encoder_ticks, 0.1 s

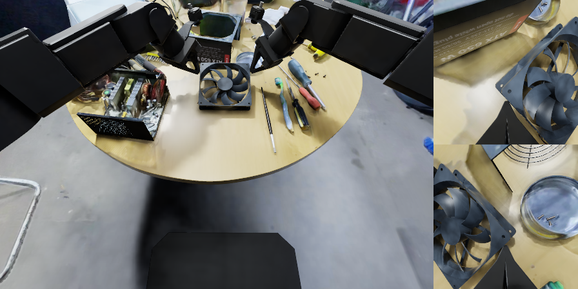R joints -67 28 75 -73 -84 2 62, 665 -75 47, 16 47 -87, 67 -70 -26, 0. L joints 62 -28 -67 73 80 -3 -66, 664 83 44, 16 -48 -86, -66 -70 27, 0. Torso joints 120. Base. Camera 219 25 407, 50 0 -87, 0 -100 0
1288,2370,2896,1217,1087,2071,2754,0,2759,1729,1284,2880,2958,2016,1300,0,120,0,0,2048

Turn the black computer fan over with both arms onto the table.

1296,2363,2913,1228,1113,2086,2740,0,2750,1731,1269,2874,2930,2002,1320,0,120,0,0,2048
